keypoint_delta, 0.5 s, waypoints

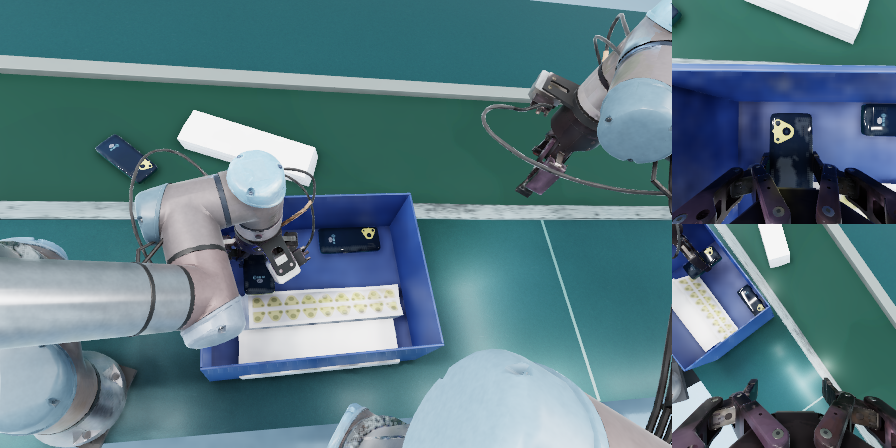R 423 554 398, 0 100 1, 51 0 86, 87. L -21 802 310, 1 100 0, 99 -1 12, 59. Camera 862, 15 88 44, 99 -16 0

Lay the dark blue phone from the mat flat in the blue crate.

R500500500498500495503500503 L485534514457501495536499505
